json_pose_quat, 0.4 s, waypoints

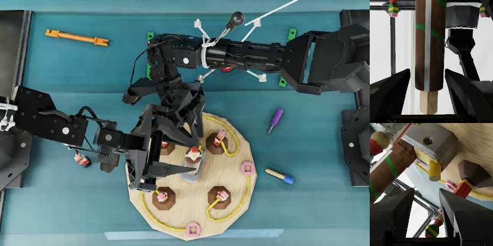R 10 -19 85, -71 -36 -60, 70 -36 -62, 27. L -53 -1 182, -12 -90 -41, 99 -12 -3, 36. Camera -160 12 775, 28 -1 -96, 0 -100 1
{"right": {"position": [0.010, -0.019, 0.085], "rotation": [0.094, -0.698, -0.560, 0.436], "gripper": 0.027}, "left": {"position": [-0.053, -0.001, 0.182], "rotation": [0.349, 0.624, 0.564, -0.413], "gripper": 0.036}}

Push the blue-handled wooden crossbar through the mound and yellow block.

{"right": {"position": [0.018, -0.014, 0.086], "rotation": [0.098, -0.703, -0.552, 0.438], "gripper": 0.028}, "left": {"rotation": [0.349, 0.623, 0.565, -0.413]}}
